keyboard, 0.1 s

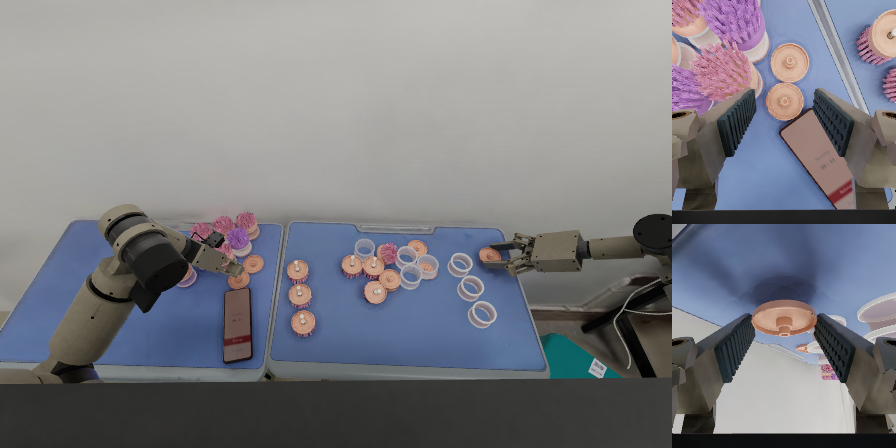R 392 688 417, -62 70 35, -49 0 -87, 50. L -242 642 362, 15 93 32, 90 0 -44, 48. Base. Head 0 53. Camera 721, 0 80 60, 100 0 0

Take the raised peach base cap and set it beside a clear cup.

R> f1 x13
